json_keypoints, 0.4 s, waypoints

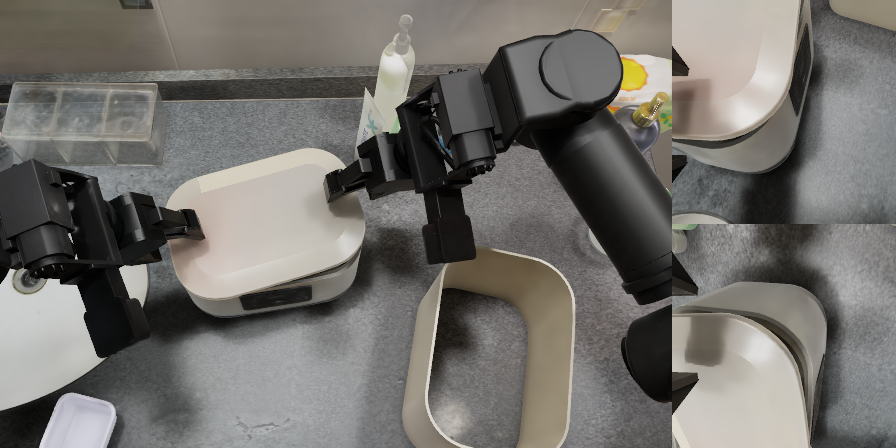R 488 -51 167, 10 47 -88, -27 86 43, 58. L 422 166 164, 27 -37 -89, -26 86 -44, 58. Camera 147 5 854, 39 -5 -92, -2 -100 4
{"right": {"points": [476.4, -106.9, 272.6, 498.4, -84.6, 150.3, 477.6, -17.0, 183.9]}, "left": {"points": [390.4, 210.8, 271.0, 411.8, 199.7, 147.1, 432.5, 132.6, 181.4]}}

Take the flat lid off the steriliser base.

{"right": {"points": [474.8, -93.5, 266.0, 496.5, -70.3, 144.0, 475.7, -4.1, 177.2]}, "left": {"points": [393.8, 199.2, 265.9, 415.6, 187.6, 142.2, 435.5, 120.8, 176.3]}}
